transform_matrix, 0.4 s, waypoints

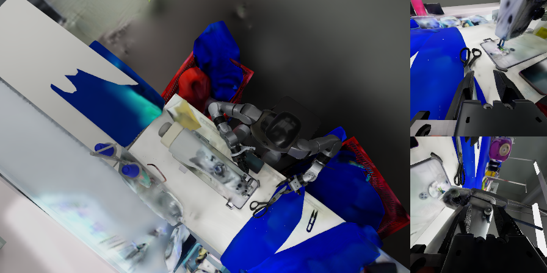R 210 9 202, 40 86 -32, -1 36 93, 37. L 164 220 84, 83 -37 -42, -40 -92 0, 34. Camera 373 -112 1451, -14 -11 -98, -62 79 0
right matrix: -0.915 -0.005 0.404 0.210 0.376 0.356 0.856 0.009 -0.148 0.934 -0.324 0.202; gripper: 0.037
left matrix: 0.388 -0.403 0.829 0.164 -0.169 -0.915 -0.366 0.220 0.906 0.002 -0.423 0.084; gripper: 0.034

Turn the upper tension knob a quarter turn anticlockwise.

right matrix: -0.919 -0.001 0.394 0.207 0.368 0.354 0.860 0.010 -0.140 0.935 -0.325 0.201; gripper: 0.036
left matrix: 0.386 -0.403 0.830 0.164 -0.168 -0.915 -0.367 0.220 0.907 0.002 -0.421 0.084; gripper: 0.035
